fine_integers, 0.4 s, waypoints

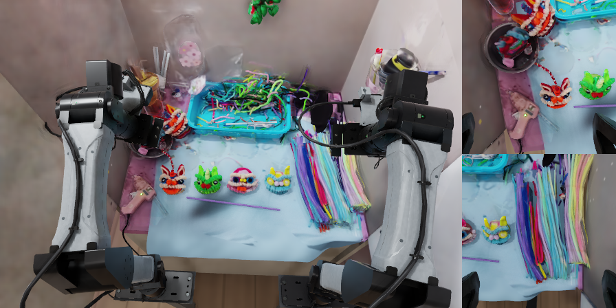R 276 -262 314, 46 2 -89, 1 -100 -1, 97. L 307 248 303, 49 0 -87, -15 -99 -9, 93. Camera -106 1 860, 54 3 -84, 4 -100 -1
27633,-26172,31362,-30363,-85,-7475,9715,30657,24766,30337,-29847,2564,-7805,9341

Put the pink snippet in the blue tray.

27622,-26155,31355,-30376,-86,-7466,9820,28565,25521,31325,-30262,936,-7818,9802
